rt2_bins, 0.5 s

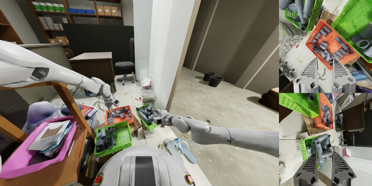R 549 -112 196, 74 32 -59, 57 15 81, 63. L 638 273 186, 37 1 -93, -82 47 -33, 65. Base. Camera 39 23 759, 84 0 -54, 0 -100 0

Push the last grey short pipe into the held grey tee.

0 127 137 154 128 126 127 119 128 128 128 128 128 128 115 128 128 128
